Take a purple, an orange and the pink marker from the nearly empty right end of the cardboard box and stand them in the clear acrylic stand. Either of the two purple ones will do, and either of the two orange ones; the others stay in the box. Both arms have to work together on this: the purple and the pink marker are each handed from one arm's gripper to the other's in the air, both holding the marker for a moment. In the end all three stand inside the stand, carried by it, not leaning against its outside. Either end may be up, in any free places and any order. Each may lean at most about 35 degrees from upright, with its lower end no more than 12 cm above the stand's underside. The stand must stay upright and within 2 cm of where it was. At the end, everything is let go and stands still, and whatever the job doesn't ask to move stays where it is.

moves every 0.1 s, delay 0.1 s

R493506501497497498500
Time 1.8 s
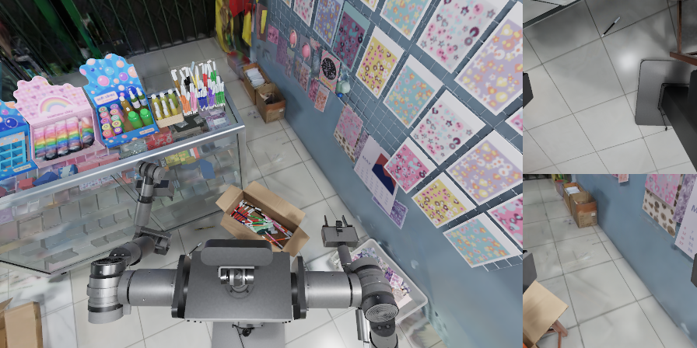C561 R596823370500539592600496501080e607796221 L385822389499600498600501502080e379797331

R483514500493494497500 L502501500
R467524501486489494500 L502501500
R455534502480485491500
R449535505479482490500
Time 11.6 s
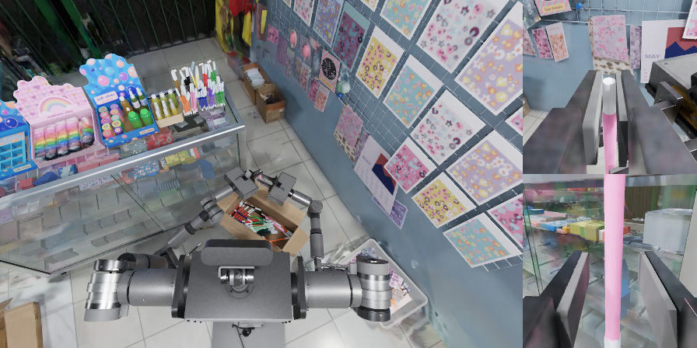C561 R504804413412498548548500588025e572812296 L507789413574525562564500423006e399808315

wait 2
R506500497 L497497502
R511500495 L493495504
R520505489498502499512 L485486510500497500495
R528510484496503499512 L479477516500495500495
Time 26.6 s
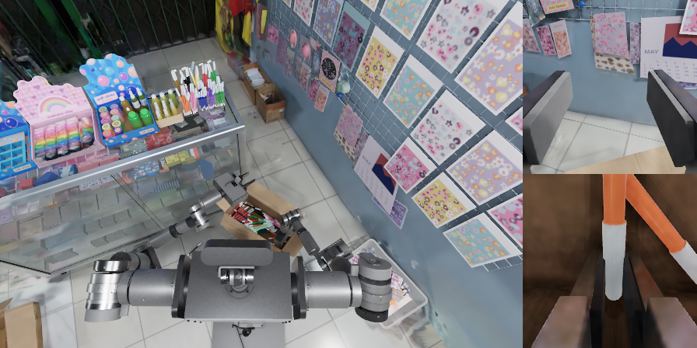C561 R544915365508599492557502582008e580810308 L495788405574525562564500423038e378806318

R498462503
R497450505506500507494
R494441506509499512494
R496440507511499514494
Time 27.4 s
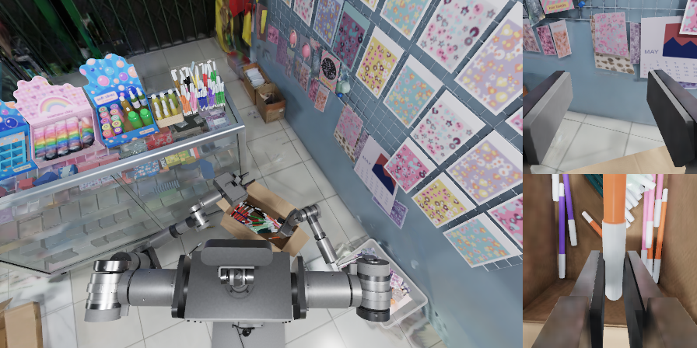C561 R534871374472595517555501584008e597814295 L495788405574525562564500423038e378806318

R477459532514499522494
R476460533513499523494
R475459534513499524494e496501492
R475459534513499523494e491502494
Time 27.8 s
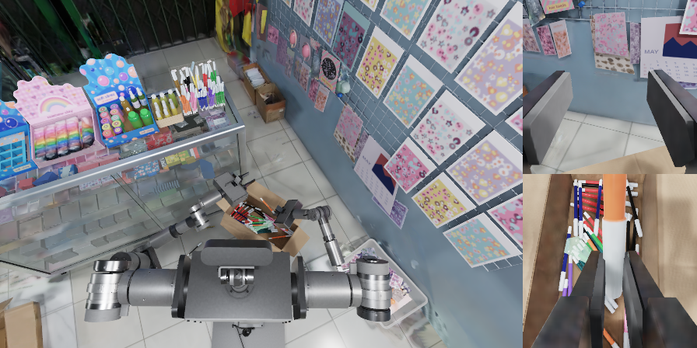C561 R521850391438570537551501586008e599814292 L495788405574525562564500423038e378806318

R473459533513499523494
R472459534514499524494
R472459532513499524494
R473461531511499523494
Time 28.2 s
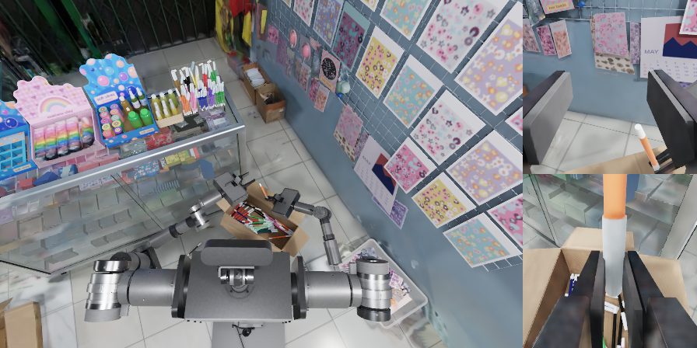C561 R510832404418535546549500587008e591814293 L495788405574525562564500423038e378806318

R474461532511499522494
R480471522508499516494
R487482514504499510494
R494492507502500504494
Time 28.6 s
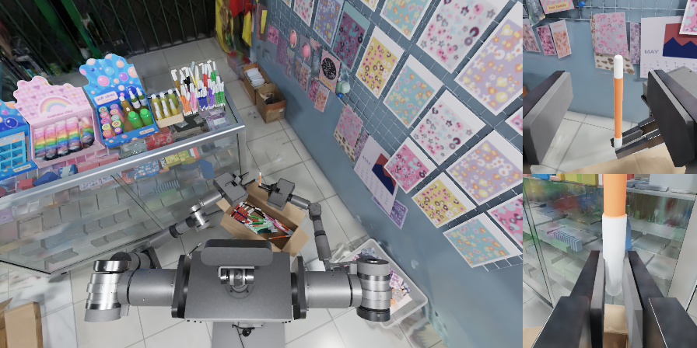C561 R503822413413513547548500588008e584813297 L495788405574525562564500423038e378806318

R498497502
hold
hold
hold
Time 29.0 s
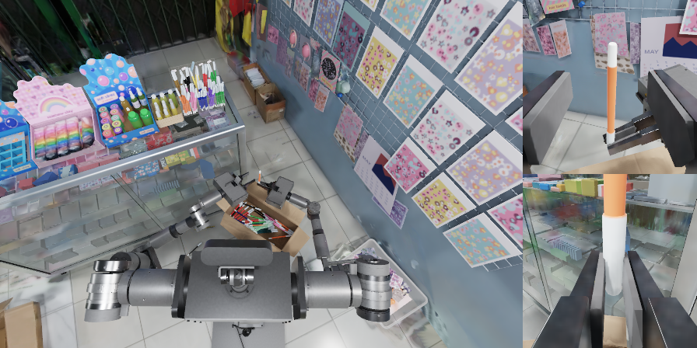C561 R503821413413512548548500588008e582813298 L495788405574525562564500423038e379806319

hold
L507500505
L514500510500500501500
L521501515501500502490
L525501519501500501490e532499508
L520501516501500500492e530501502
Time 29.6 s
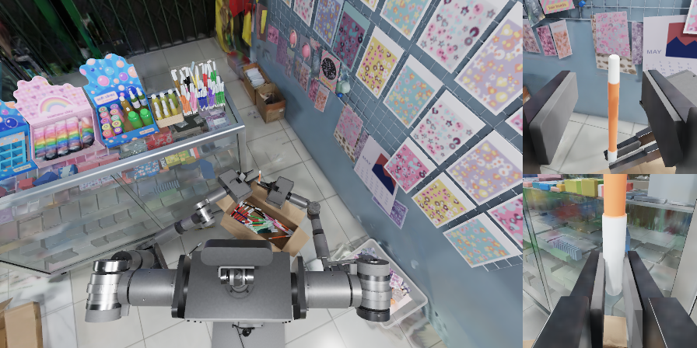C561 R503821413413512548548500588008e582813298 L504789411574526562564503423029e386805322

L514501511500500499494
L507501505499500500473
L502499502500500500475
L501499500501500500494
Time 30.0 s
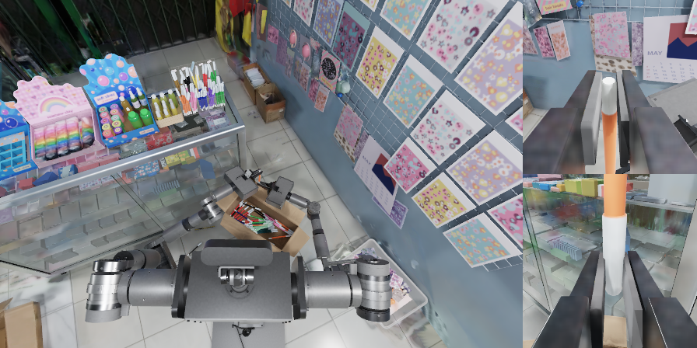C561 R503821414413512548548500588008e582813298 L506790414574526562564502423006e391805323

L500500500500500500495
L500500500500500500495
L500500500500500500495
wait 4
R500500500500500500518
R500500501500500500518
R500500500500500500507
R500500500
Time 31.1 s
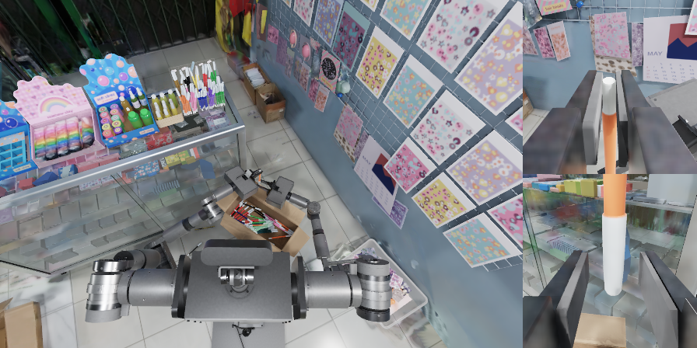C561 R503821414413512548548500588025e583813298 L506789414574526562564502423006e391805323

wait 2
R506500497 L495498503
R511499494 L491496505
R520502489498502500512 L483482513501496500495
R527505485496503499512 L476469520501492500495e511498504
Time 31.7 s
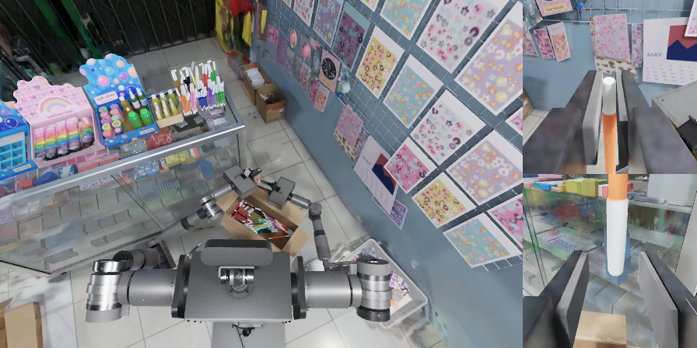C561 R506820411413512548549501587033e584814294 L503787416573526564566502425006e392804325

R519521484488510496509 L474452526500486499495e528496507
R509534486481517494505 L475441529500482498495
R500541483478519494507 L476435530501482498495
R497544484477519494505 L475438530501482498495
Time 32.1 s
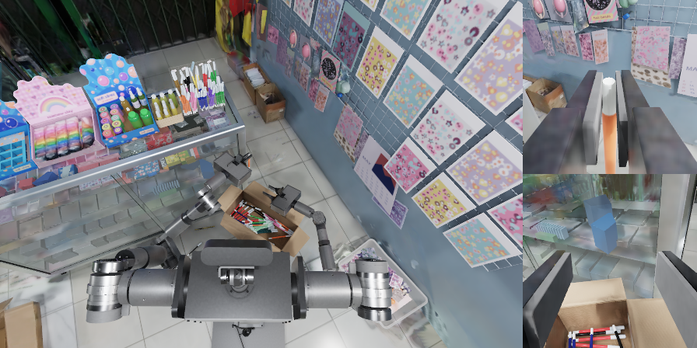C561 R513833406428532561568518571046e584815283 L490766429555526579582502443006e401799331

R495541485477520494507 L473437532501481498495e520465540
R495539486477520495506 L471440532501481499495e510458546
R493538487477520495507 L467442535502481500495
R493539487476521495505 L465443536501481499495
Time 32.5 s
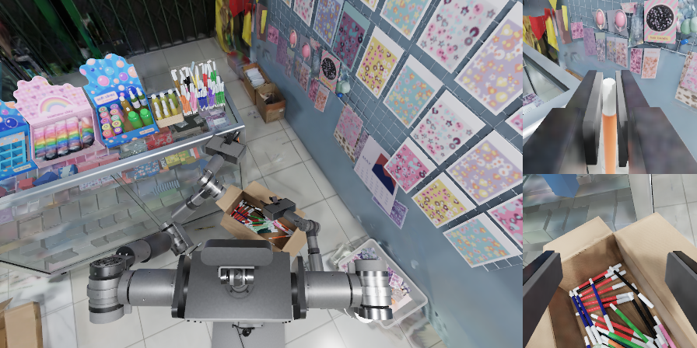C561 R513853400452562562588530538056e568813276 L476742443529525592595500470006e409784345

R492537487477521496507 L462448537501481500495e502449539
R490538487476521496506e461486517 L460449537501480500495e493443540
R490538488476520495507e474488528 L458451538502480501495
R493536491478519494505 L460453536502481501495
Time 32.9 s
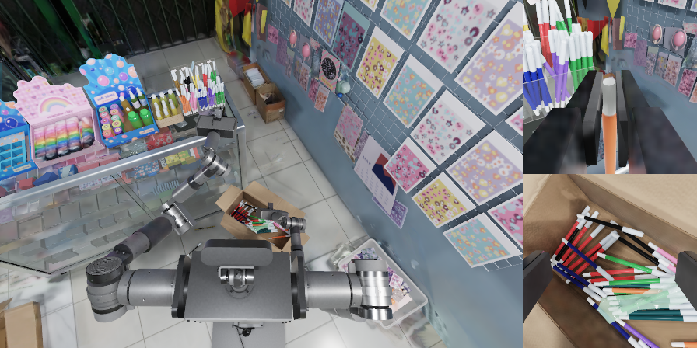C561 R512874393479588543596528490067e548806283 L457721461498525597600500503006e411762360

R493537490477520494507 L472466526500486501495e494453522
R492538489476520494506e491484554 L483478516500492500495e487463517
R493536492477519494507e503484565 L490483507502496501495
R498538494478518493505 L497494502
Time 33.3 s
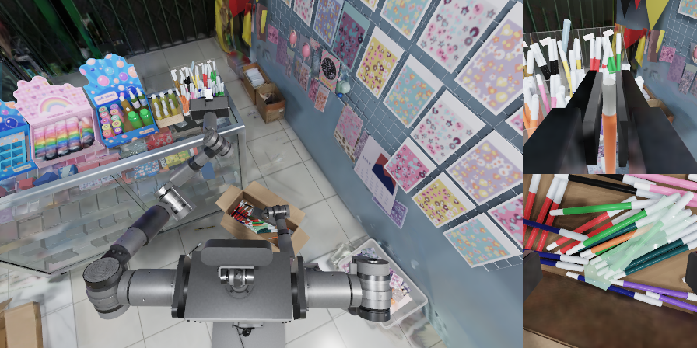C561 R509893386496599512587509452078e543799302 L450712467487524596599500514006e410750365

R507531493485513496500
R514525492491506498500 Le488492505
R516520490495503499500 Le486490506
R513511493 L496498500
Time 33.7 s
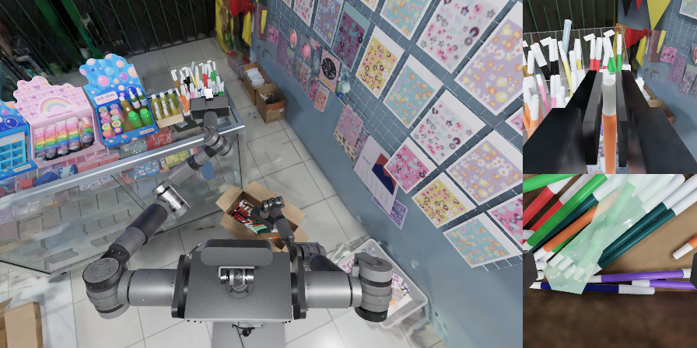C561 R513902383500600500583500444079e546795316 L451712467487524596599500514006e409748366

R507505497
R502503497e506505499
Re505503501
R504501501
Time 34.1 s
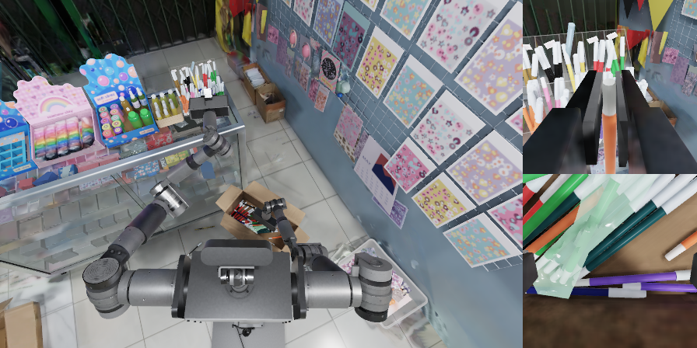C561 R514903382499600500582501443079e548796315 L450713467487524596599500514006e408748367

hold
hold
hold
hold
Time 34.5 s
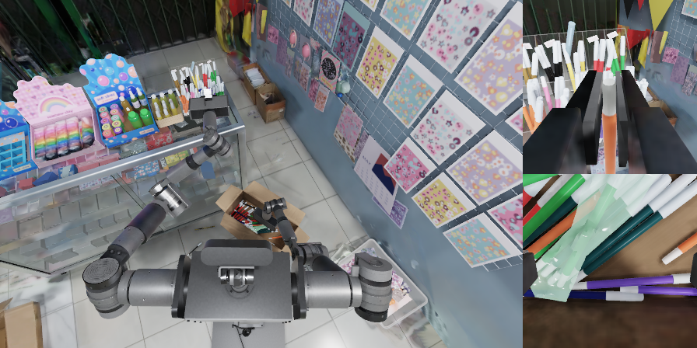C561 R514903382499600500583501444079e548796316 L450712467487524596599500514006e406746367

R500501499 L495494506
R499502499 L490489511500501500495
R498504497499500501493 L478480521500502500506
R497505495499500501493 L468472531500502500500
R497507493498501501485 L463469533500501500500
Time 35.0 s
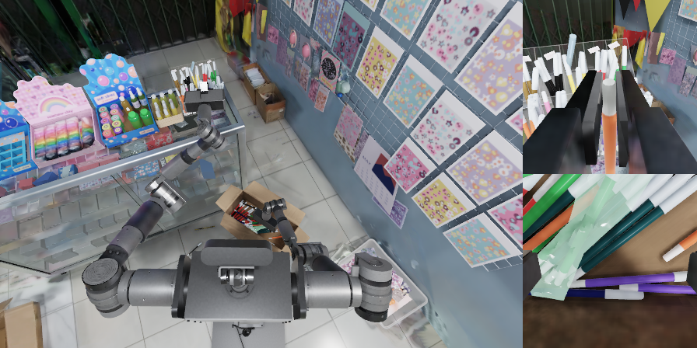C561 R513905380498600498583500444069e548796316 L442704477490525596599500510006e401740369

R496509491498500502487 L463469533501501500500
R496509492498500502484 L463477533
R496509491497500501487e507500506 L464486531500500500500
R496509491497500501483e507500507 L465494532
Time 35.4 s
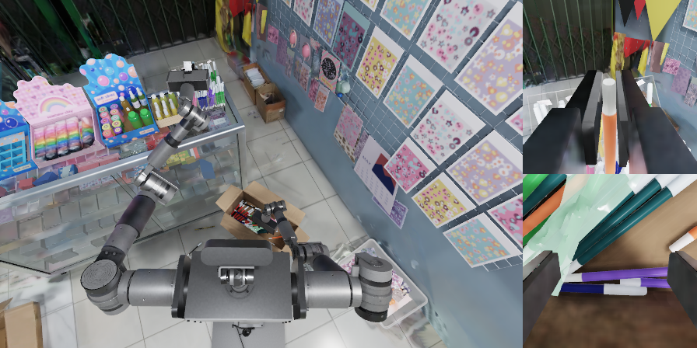C561 R510908376495600494582501443052e549796317 L430697489492525597600500508006e395732371

R500510494499500501487 L466497530
R498510492498500502484 L477508519
R496510490497500502487 L487516509e501514499
R496509490497500501483 L495523504e504522498
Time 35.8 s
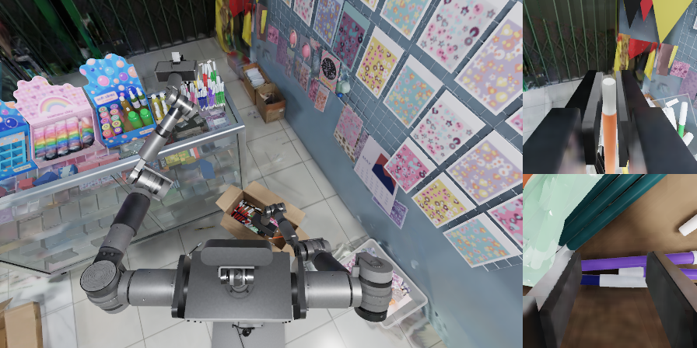C561 R510913373493599492582501443029e551795320 L419698498491524597600500509006e391730371

R496508493498500501486 L500527501
R498508493499500502489 L501529500
R499507493499500501492 L499530500498500499500
R502507494 L499532500497500499500
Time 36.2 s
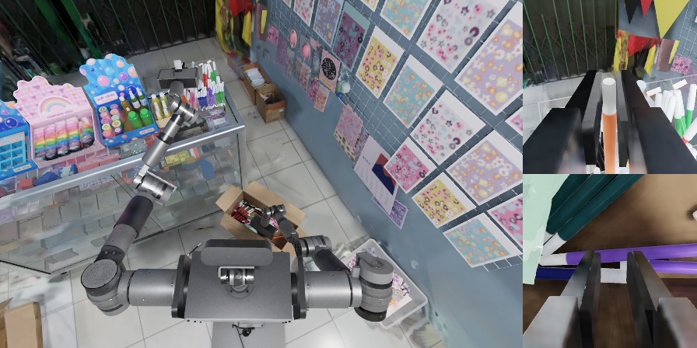C561 R508916370491599490582502443011e551794323 L420710498492525596600499509006e392738370

R504505496 L499531500497500499500
R505504497 L498530501496500499500
R506504497 L498530502496500499500
R505505495 L498526503497500499500
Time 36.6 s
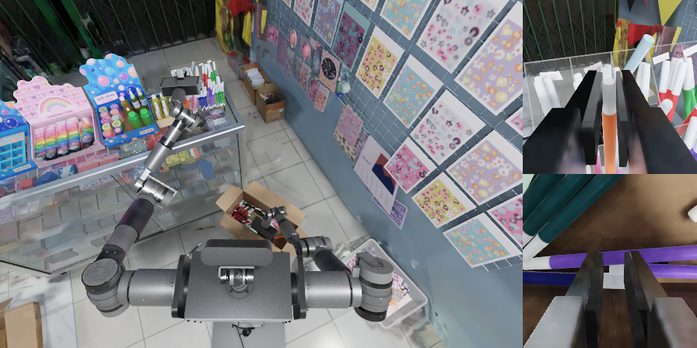C561 R510918369491599490582502443010e552795322 L420721499492530595600498508006e391744369

R505505495 L498526503497500499500
R504505496 L498525503497500499500e504510497
R504504497 L498525504497500499500
R503502498 L498520503497500499500
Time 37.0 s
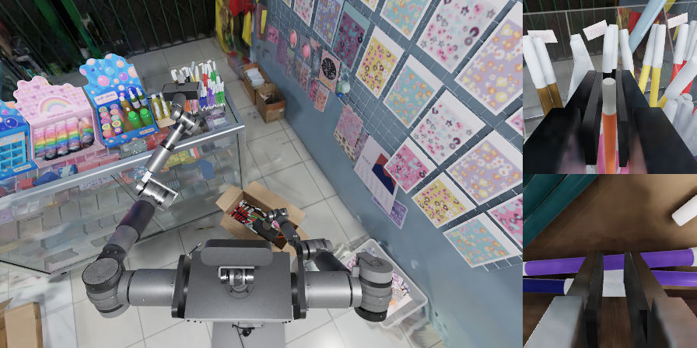C561 R512919368491599490582502443010e553796320 L418732500493534594600497509006e391747368

R501502498 L499513501
L500505501
L500503500
hold
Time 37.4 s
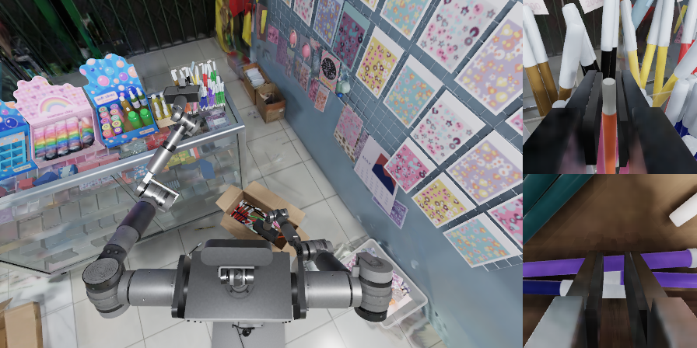C561 R512919368491599490582502443010e553796320 L418735501493535593600497509006e392749367

hold
hold
hold
R503501500500499500500 L500500500500500500514
R504501500501498500500 L500500500500500500512
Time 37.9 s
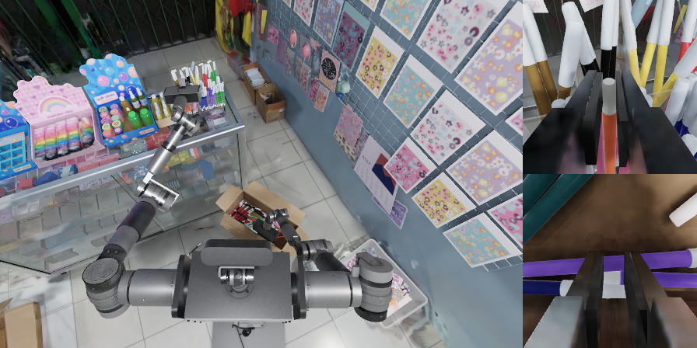C561 R512919368491599490582502444010e553797319 L418735501493535593600497509015e392749367

R508501501502495499500
R511502501503493498500
R513502501503493498500
R513502500503493498500
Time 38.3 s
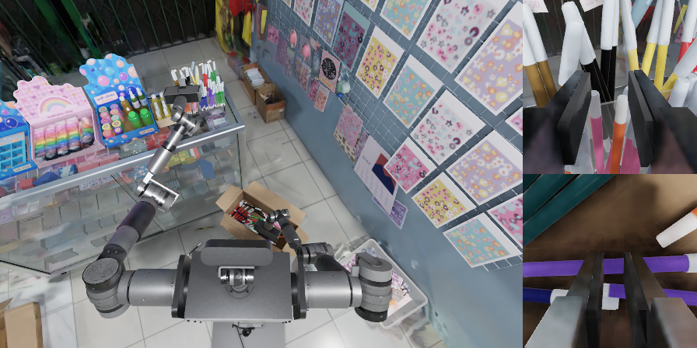C561 R516919370493600494588503452010e554800314 L418735501493535593600497509019e392748367

R512501501504492497500 L500494498
R512501500504492497500 L500488495
R512501500503493498500 L505482487500501500506
R513502500503493498500 L510477479500502500506
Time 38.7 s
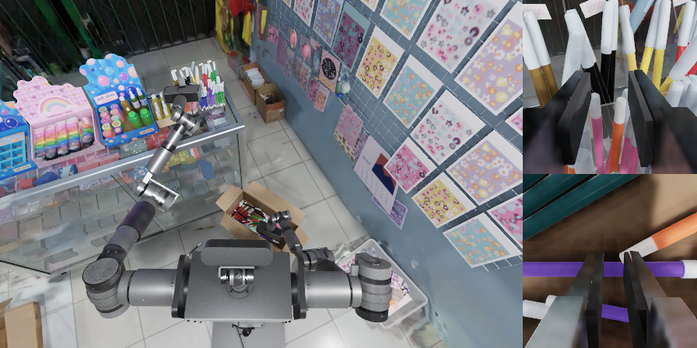C561 R521919370497600499593502463010e556803309 L419730497494536593600497508023e392750367

R513502501503493498500 L526488467501506499500
R513502500503492498500e512509490 L540500456502509499500
R510501500503494498500e512508493 L546509452502510500500
R509501501502496498500 L547514450501511500500
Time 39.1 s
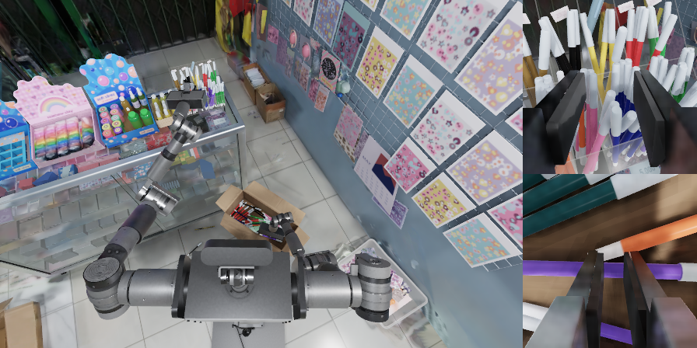C561 R525919371500600503596501472010e558806305 L435729478505534594600497496024e393759363

R504499499 L550515448501511499500
R502495499 L549513449501511499500
R500487499498496501500 L549517449501512500500e501525486
R499481500495492502500 L547519450502512500500e499525486
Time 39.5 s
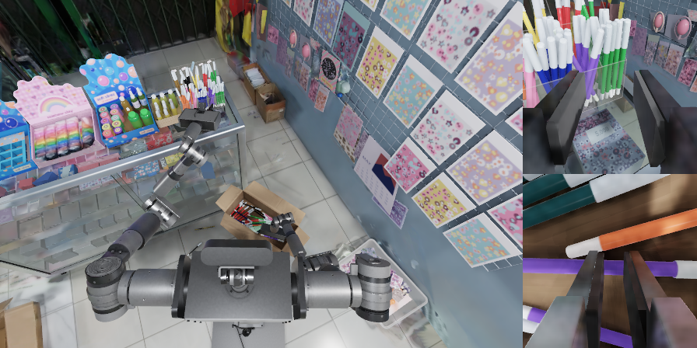C561 R526916369500600500598500478010e560807305 L456734456521531593598496479024e394771357

R500477503495483502505 L543523452502513500500
R501474505496474502505 L540529454501513500500
R503482506499468501514e514502507 L537533454501513500500
R505490506502464501512e516504505 L536538455501514500500
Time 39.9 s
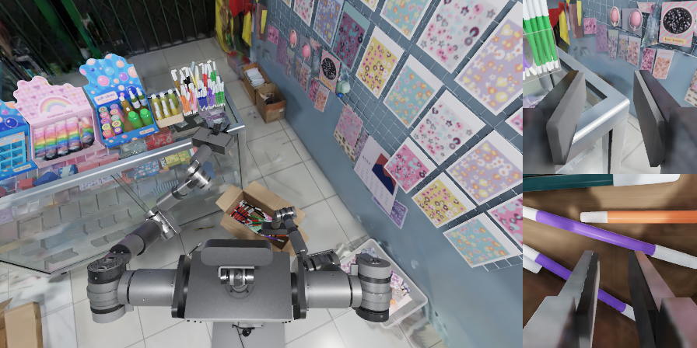C561 R526908370498600495598503520025e563807306 L473746437539528588592497460024e392784348

R507492505502463500515 L533544458501515500507
R506492503501463500512 L531549458501515500507
R505491504501463500515 L527554460500515500506e486537456
R506492504502463500511 L525557462500516500500e484534454
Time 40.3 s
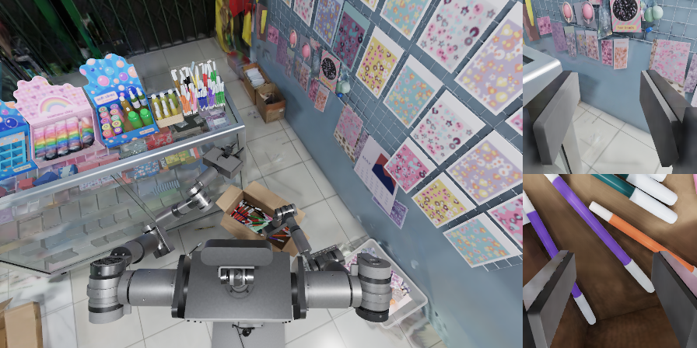C561 R528904371500600496575502566047e568808307 L485762422556526579581499442034e387795336

R505494504502465500514 L524561462500516500505
R505496504502467500511 L522561463501516501500
R502504503501481500500 L515548472501512501500
R500513503500496500500 L508533483500507501500e494511478
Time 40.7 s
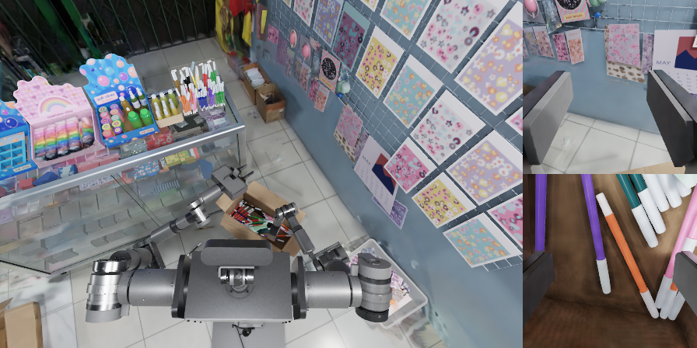C561 R530904373501600499539500592061e572809308 L494785406573524564566501424038e379804322

R499509501 L504516492500503501500e502508486
L500504498
hold
hold
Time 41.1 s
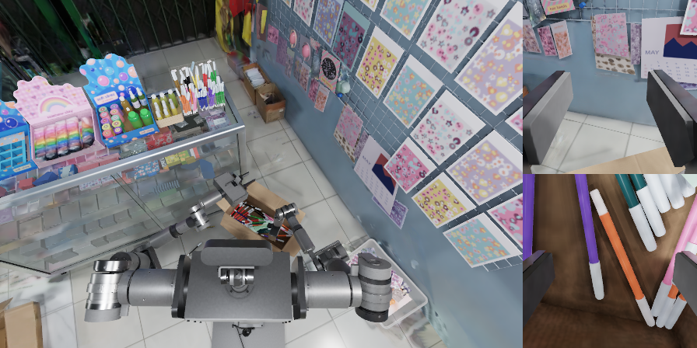C561 R530906373501600499539501592061e572809309 L495788405574525562564501423038e378806319

hold
R504504496499499500490
R507508493497498501490
R512513489495496502477
R518517487494495502480
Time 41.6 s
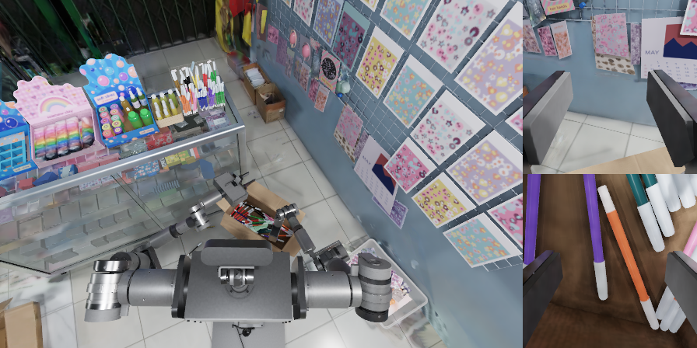C561 R532908370499600495535505594040e573809309 L495788405574525562564501423038e378806319

R518519487495496502479
R516520487495496502483
R509520492497498501493
R502520498
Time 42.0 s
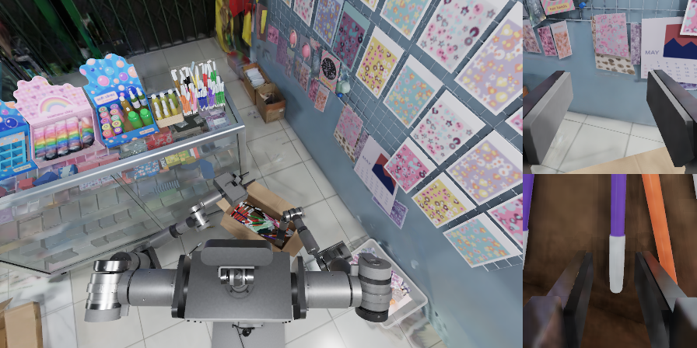C561 R538918365497599488529512595020e575808310 L495788405574525562564501423038e378806319

R499513499
R499508500
R500504500500500500481
R500501499500500500482
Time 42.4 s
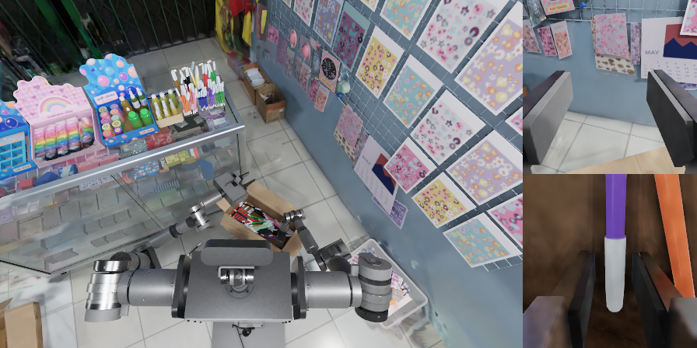C561 R538921366497599489530512595008e574808312 L495788405574525562564501423038e378806319

R500500499500500500493
R500499499500500500493
R500500499500500500493
hold
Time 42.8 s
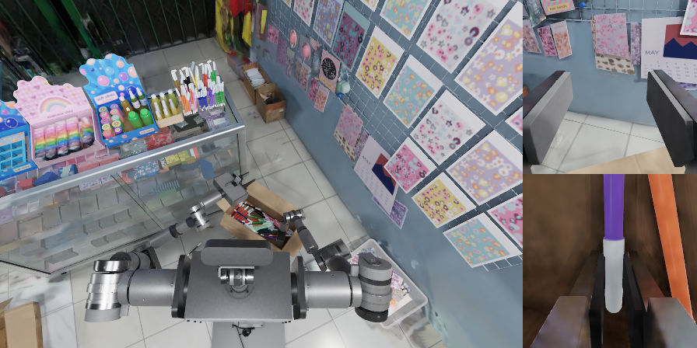C561 R537921366497599489529512595008e574808312 L495788405574525562564501423038e378806319

hold
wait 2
R500494500
R500487501
R499471503501502500493
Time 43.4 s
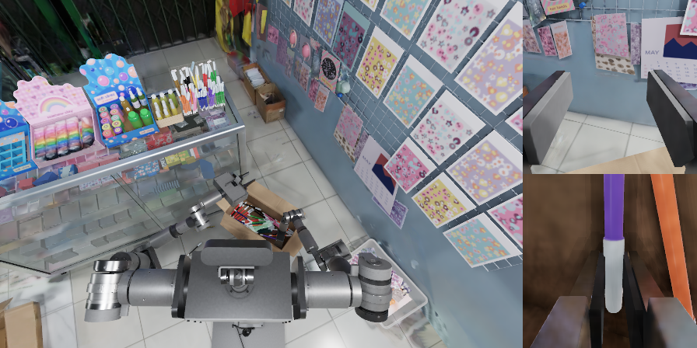C561 R537918366496599489529512595008e576809310 L495788405574525562564501423038e378806319

R498457504503504501493
R497444508507510504493
R497436509510516506493
R493436514512515509493
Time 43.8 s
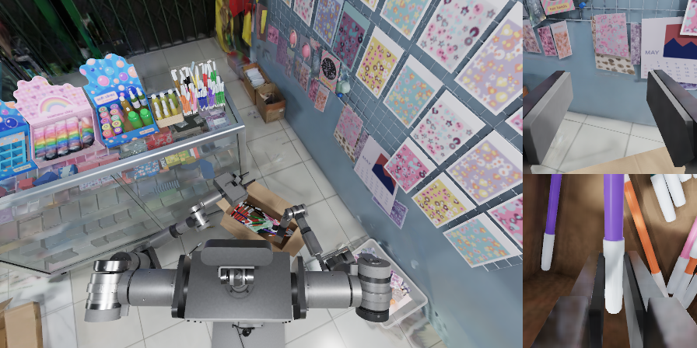C561 R535894369490600498543506590008e581812302 L495788405574525562564501423038e378806319

R491438516512513511493
R488444519512509516493
R483449524514505520493
R482455527514502522493
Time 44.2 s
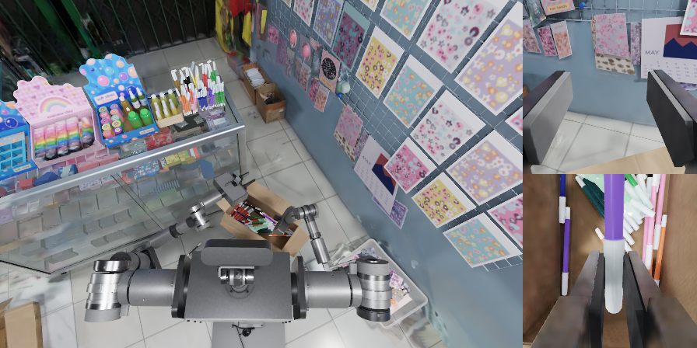C561 R527867379464591522554501584008e587814292 L495788405574525562564501423038e378806319

R480458529514499524493
R481459530514499525493
R481459530514500525493
R481461529514500524493
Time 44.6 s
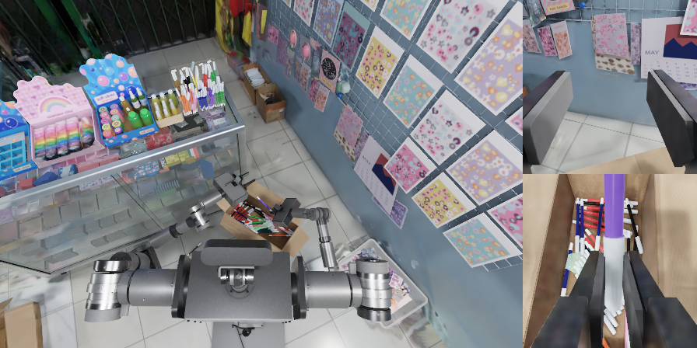C561 R519850391437568537552501586008e589815288 L495788405574525562564501423038e378806319

R480461529514499524493
R479459529513499525494
R478459531513499525494
R478461529513498524494
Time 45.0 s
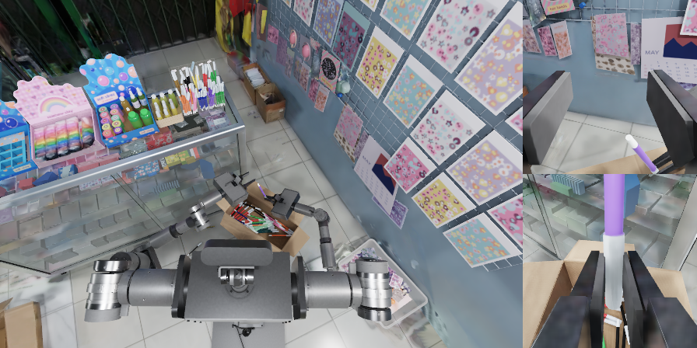C561 R509830405416526547549500587008e583814290 L495788405574525562564501423038e378806319

R478461529512499524494
R484471521508500517494
R489480514505500511494
R495490507503500505494
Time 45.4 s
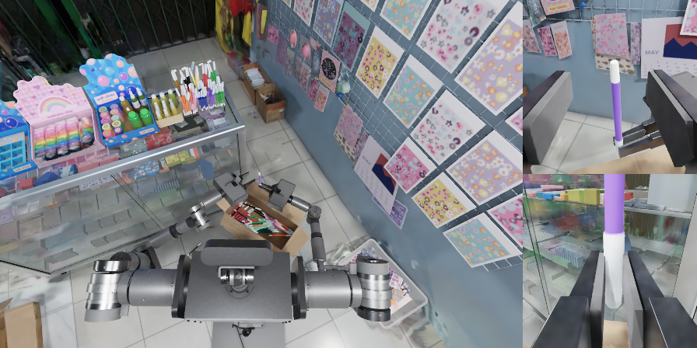C561 R504820413412502548548500588008e575812295 L495788405574525562564501423038e378806319

R497497502
hold
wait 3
L507501505
L513502510499500499500
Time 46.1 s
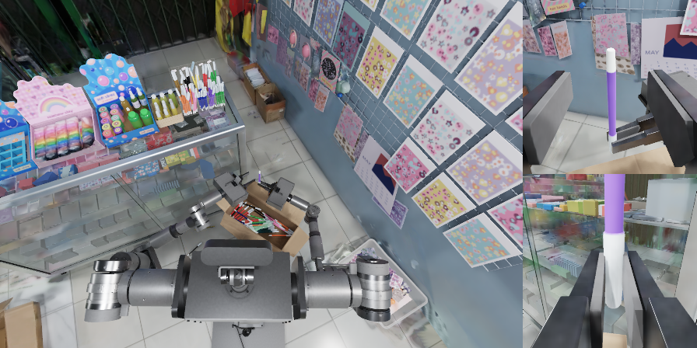C561 R503819413412501548548500588008e574812297 L497788406574525562564500423038e380805320

L519502515499500499490
L523503519500500500490
L519502516500500499492e526501502
L514502511500500499495e523503497
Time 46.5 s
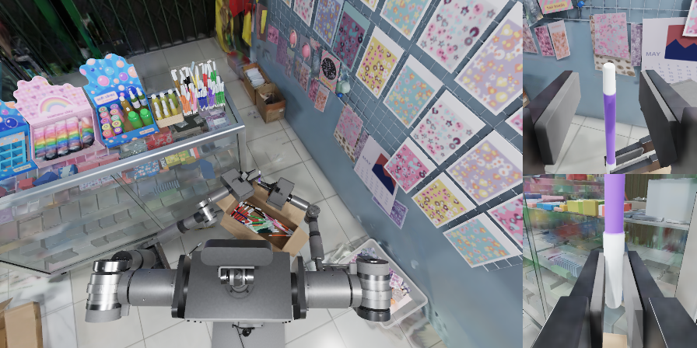C561 R503819413412501548548500588008e574812297 L504789412574525562564500423027e386805322

L507502505500500500474
L502500501500500500474
L500499500500500500493
L500500500500500500495
